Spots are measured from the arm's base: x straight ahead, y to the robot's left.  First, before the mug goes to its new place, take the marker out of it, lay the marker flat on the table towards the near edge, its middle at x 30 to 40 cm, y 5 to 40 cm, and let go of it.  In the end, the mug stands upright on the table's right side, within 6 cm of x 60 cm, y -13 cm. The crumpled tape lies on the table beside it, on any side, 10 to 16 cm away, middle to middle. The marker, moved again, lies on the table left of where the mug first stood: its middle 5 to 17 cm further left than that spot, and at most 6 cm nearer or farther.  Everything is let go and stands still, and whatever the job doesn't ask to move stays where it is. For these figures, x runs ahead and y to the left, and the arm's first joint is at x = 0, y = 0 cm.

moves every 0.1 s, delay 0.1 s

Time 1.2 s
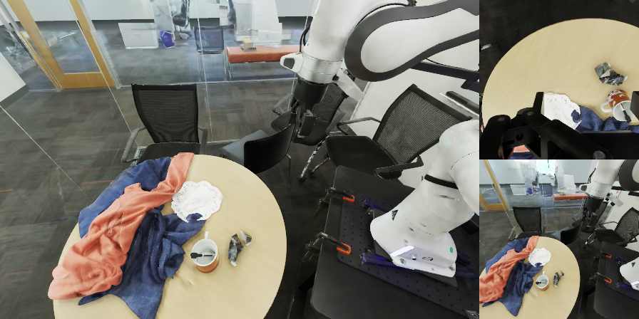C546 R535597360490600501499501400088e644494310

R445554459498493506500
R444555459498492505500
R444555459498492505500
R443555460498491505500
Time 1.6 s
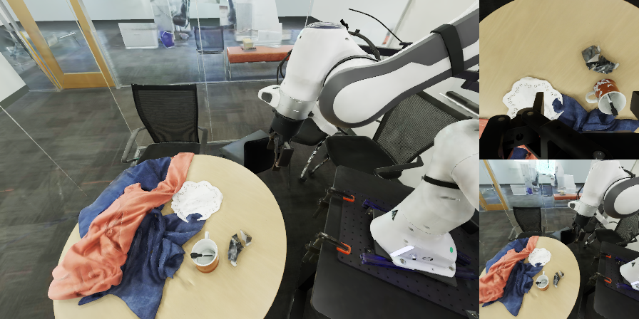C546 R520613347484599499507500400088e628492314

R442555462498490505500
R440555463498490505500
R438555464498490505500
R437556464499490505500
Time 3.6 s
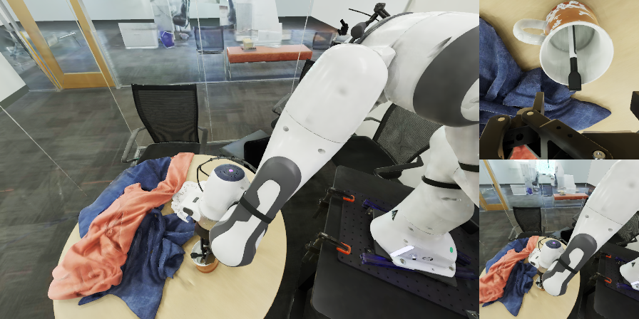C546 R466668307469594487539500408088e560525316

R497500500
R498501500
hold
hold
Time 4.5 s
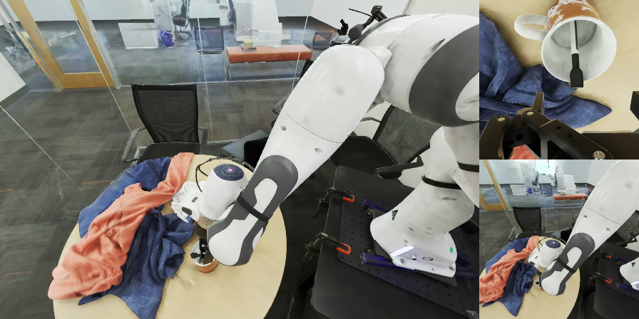C546 R465668307469594486539500408086e559526316

R488528497500498500460
R487530497500498500465
R488525499501498500474
R489519499501498500483
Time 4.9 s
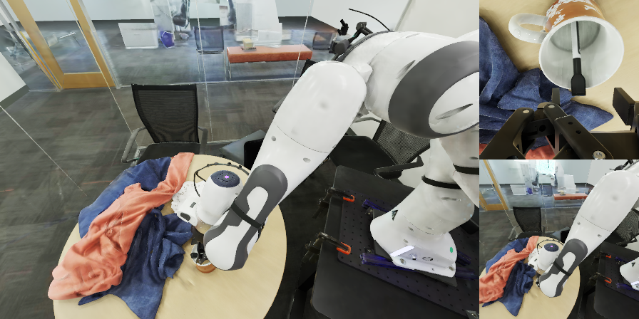C546 R463676306469594486540499408049e555531316

R491513499501498501492
R492509499
R495506499
R497503499
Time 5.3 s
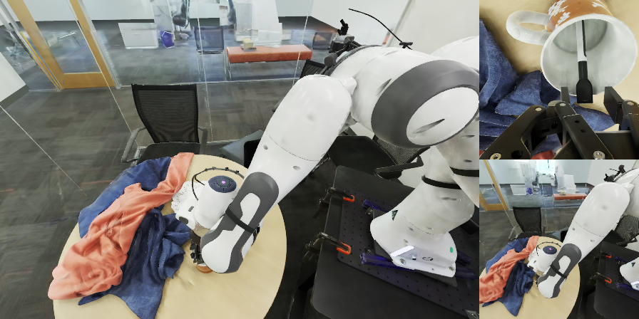C546 R461679306469594486541499409041e553535317

R498501499
hold
hold
hold
hold
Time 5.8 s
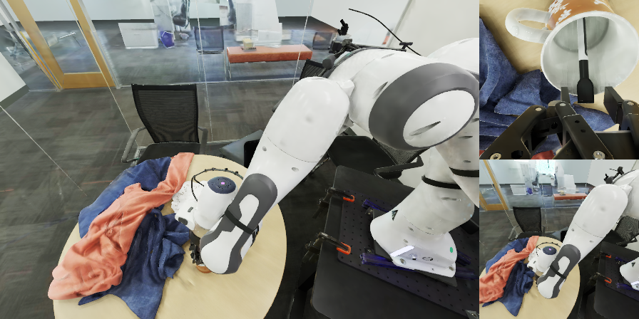C546 R460679305469594486541500409041e553536317

hold
hold
hold
hold
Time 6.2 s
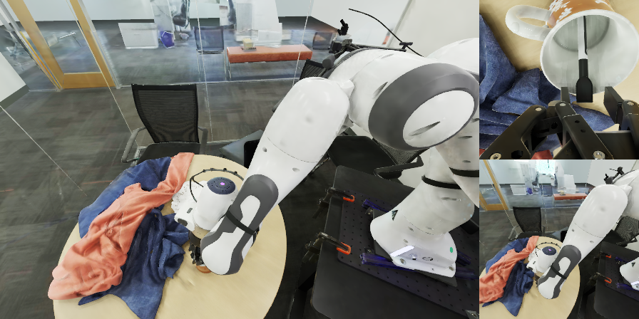C546 R460679305469594486543501410041e553536317

hold
R500500502500501499460
R500500502500501499460
R500500501500501499462
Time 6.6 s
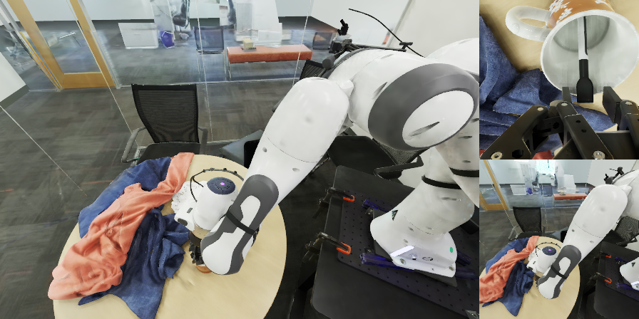C546 R460679306469594486542501409029e553536317

R501500499500500499471
R501500498500500499481
R501500498500500500484
R501500498500500500484
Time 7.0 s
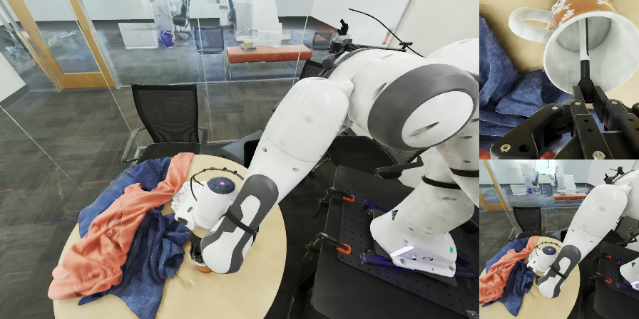C546 R460679306469594486541501409017e553536317

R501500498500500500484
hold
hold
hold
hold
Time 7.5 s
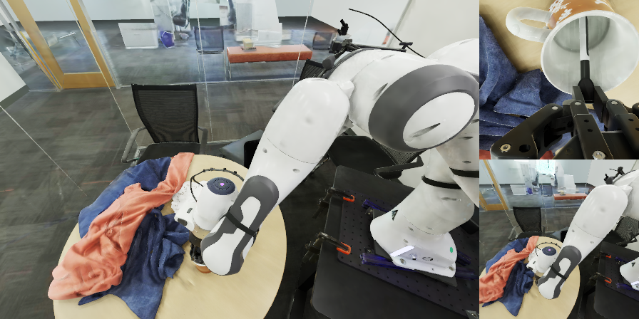C546 R460679305469594486541501409016e553535316

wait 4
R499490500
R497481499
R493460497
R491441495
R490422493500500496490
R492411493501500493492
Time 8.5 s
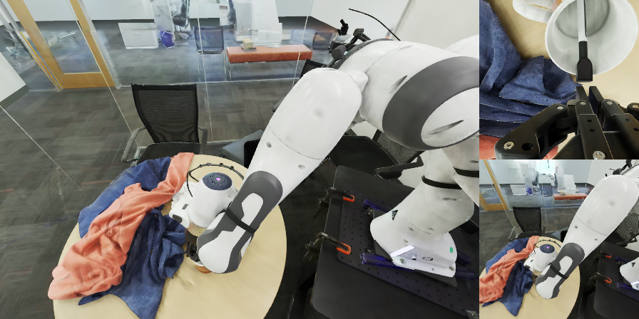C546 R456668304468594487541501409001e557529312

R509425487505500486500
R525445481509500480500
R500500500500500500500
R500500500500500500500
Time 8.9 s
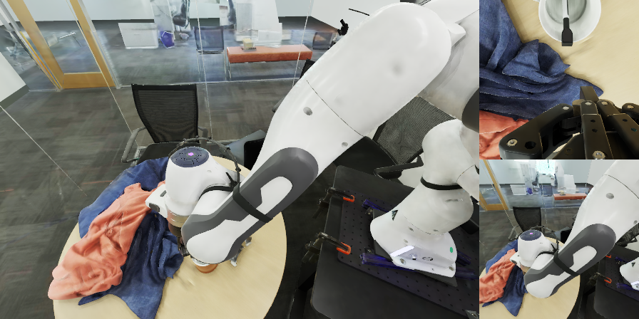C546 R457648299480597490541499409000e564520305

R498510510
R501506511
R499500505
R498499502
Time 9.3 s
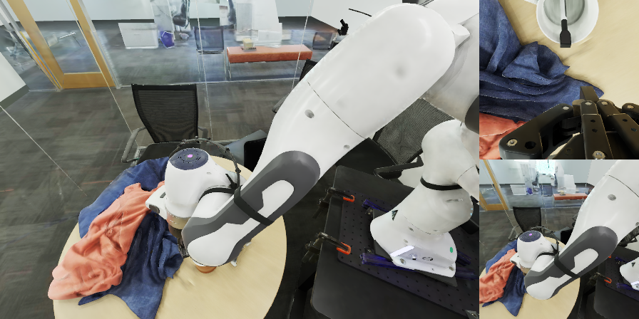C546 R457651301479597490539499408000e564520305

R498499501
R498499501
R503514507498497504540
R508528511497497506540
R514547517496498508538
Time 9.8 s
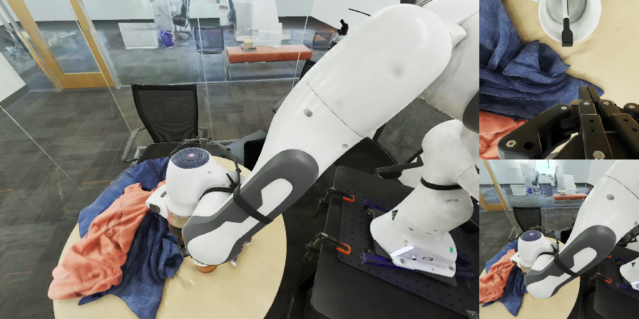C546 R457654303476596488542499409016e562522309

R519561520496498509530
R514559514497499507521
R506553508498499505513
R497539500499500503500
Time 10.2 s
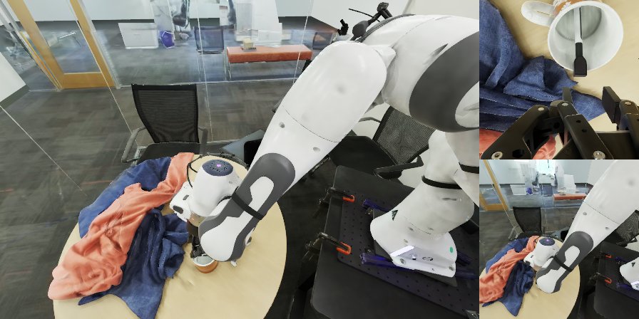C546 R462670308471595486543500410041e558527315

R491528494
R488519492
R488515492
R489512495
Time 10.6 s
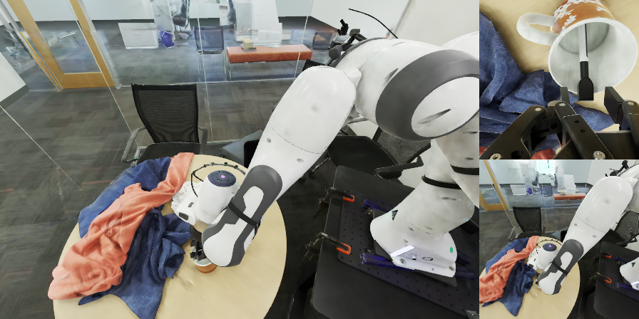C546 R461677307470594485543499409041e554533318

R491511496
R493508497
R494506497
R495504497
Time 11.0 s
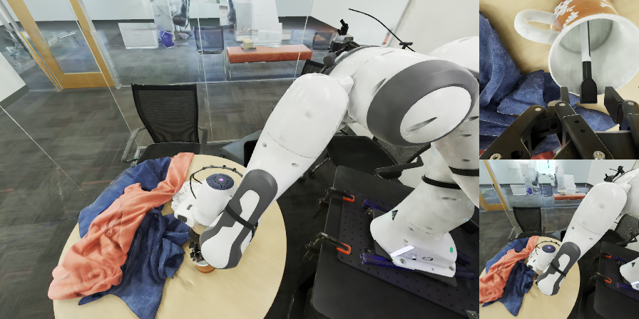C546 R460679307470594485542499409041e553535318

R496503496
R496502496
R497502497
R497502497
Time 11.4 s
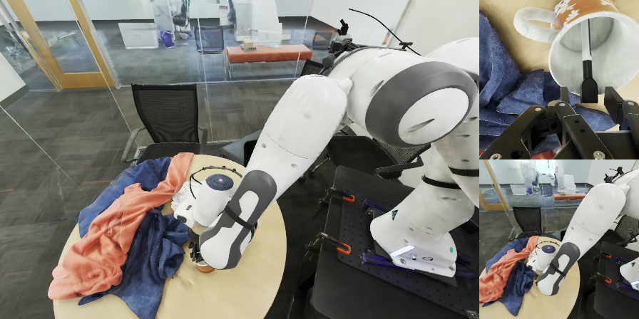C546 R459679307469594485543500410041e553536318

R498502498
R499501499
hold
hold
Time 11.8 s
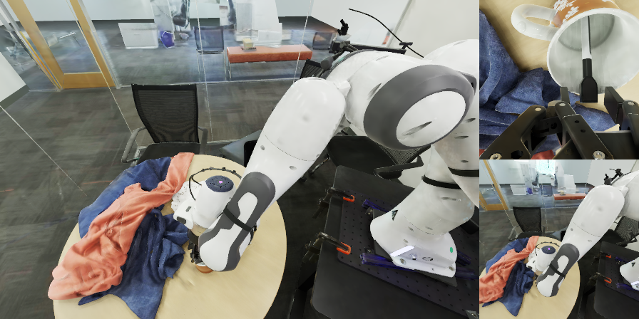C546 R459680306469594485543500410041e552537318

hold
hold
R500500500500500500460
R501500500500500500460
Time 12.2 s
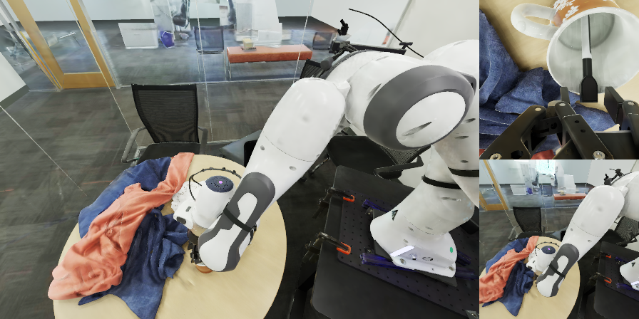C546 R459680306469594485543500409038e552537318

R501500500500500500462
R501500500500500500471
R501500500500500500480
R501500500500500500484
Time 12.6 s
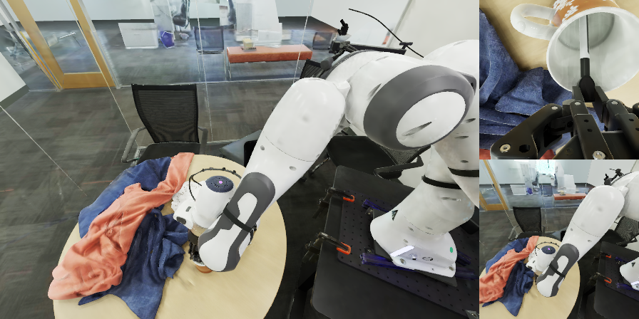C546 R459680306468594485542500409017e553537318

R501500500500500500484
R501500500500500500484
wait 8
R499490500
R497481499
R493460498
R491441496500499500490
R491422494501499496490
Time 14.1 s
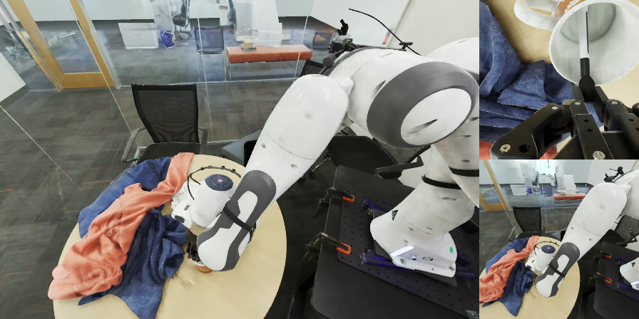C546 R456674306466593485543501410017e555533316

R493411494502500492490
R510427488506501484490
R526448483509502478490
R543491480512503474490
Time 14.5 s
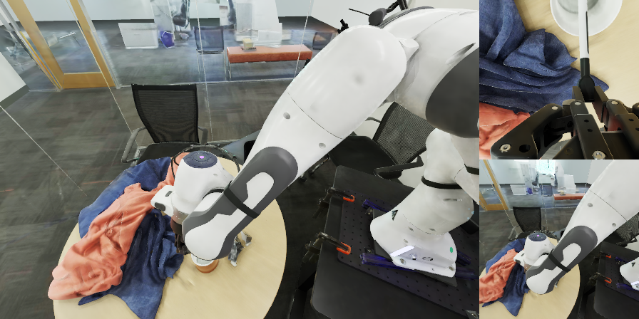C546 R457651300479597488546498411017e562523307

R553526480514504473490
R557550482516504472490
R557561485517504472490
R554562486518504473490
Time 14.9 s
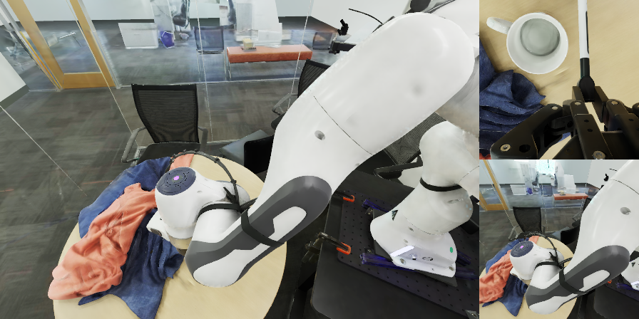C546 R473662291504600497545496411017e563523298

R551560487518504473490
R548558487518503474490
R547556488519503474490
R536553493517503479490
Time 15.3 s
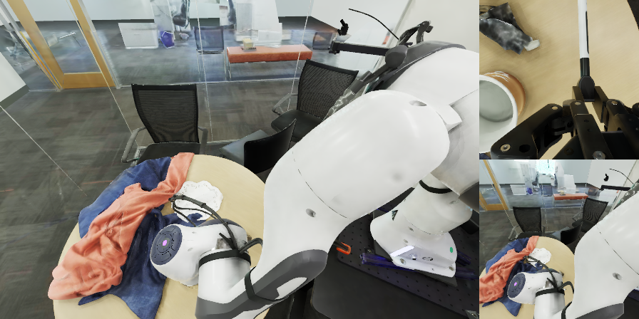C546 R492680283531595508543494410017e557535289

R526550496516502483490
R513542502512502490490
R505535505510502494490
R499524509508502497490
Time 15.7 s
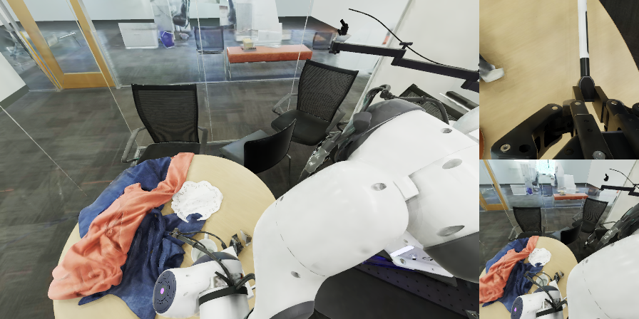C546 R501696279543589515543495410017e553548283

R496516509508502498490
R495510509507502499490
R494506509507502499490
R495502509506502499490
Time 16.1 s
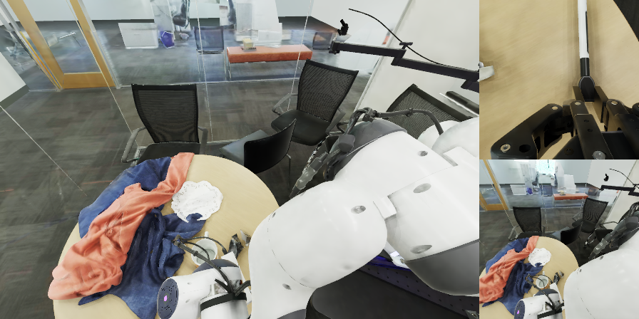C546 R501701279544588516542495410017e552554283

R495500509506502499490
R496498509506502499490
R497497509506502499490
R497496509506502499490
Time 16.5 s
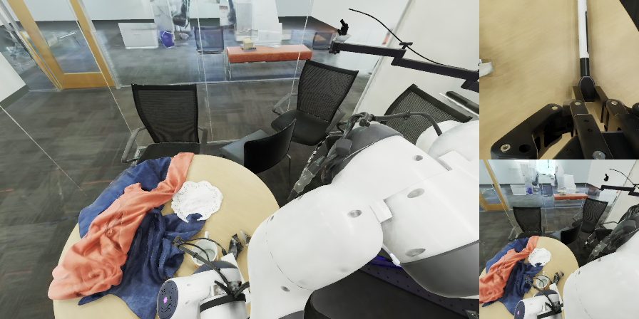C546 R501702279544588516543495410017e551555283

R497496509506502499490
R497497508505502499490
R498498506504502500490
R499499504
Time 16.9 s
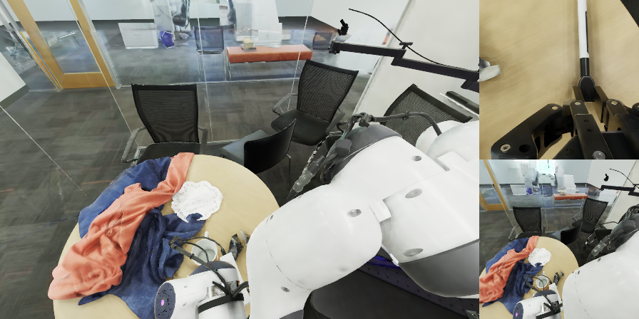C546 R500701281545587520541499409017e551555283

hold
hold
hold
hold
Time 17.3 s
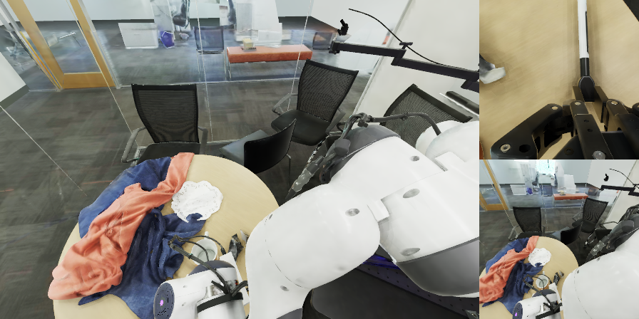C546 R500701282545587520541501409017e551556283

R501500499499499500530
R501500499499500500530
R500500500499500500529
R500500500500500500520
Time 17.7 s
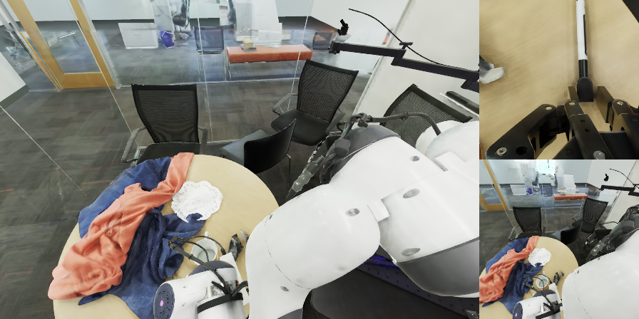C546 R500701281545587520541501409034e551556283

R500500500500500500512
hold
hold
hold
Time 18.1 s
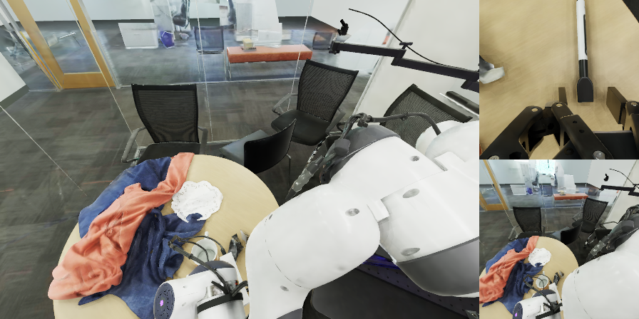C546 R500701281545587520541501409046e552554283

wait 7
R500489500499499503500
R500478500498499506500
R499457500497499512500
R501438502496498516500
R496425510496498519500
R491418518496498521500
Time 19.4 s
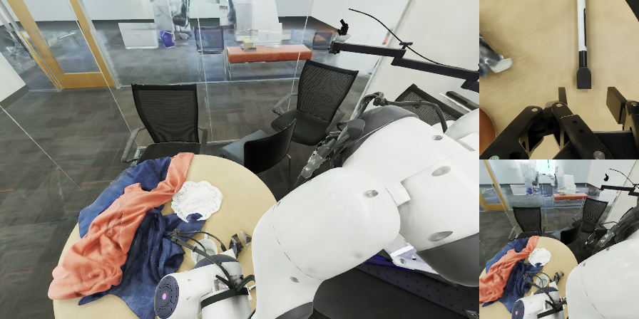C546 R495691280532593517541503409046e555544285

R478430531496498523500
R468445540495497523500
R466465542495497520500
R466479541496497518500
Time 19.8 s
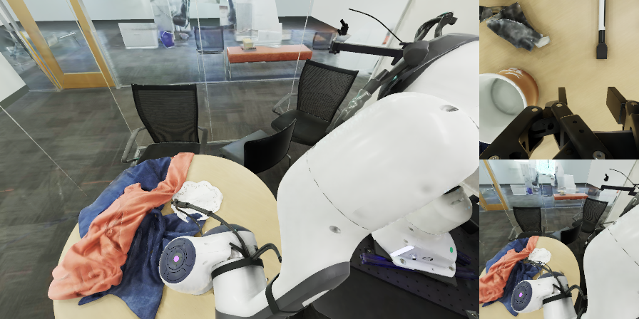C546 R483673289510599513540508409046e561528289

R471488534497497514500
R476492526498497512500
R487494514499497508500
R495495506499497505500
